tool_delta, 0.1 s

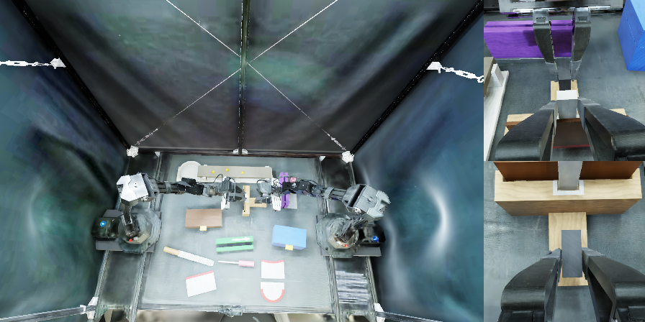R 113 1174 373, -65 76 1, 2 1 100, 16. L 29 1132 375, 94 35 -2, -2 -1 -100, 17. Camera 1239, 1 90 44, 100 -2 0

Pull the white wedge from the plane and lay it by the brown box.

R496500499500499500484 L549498486501504502483
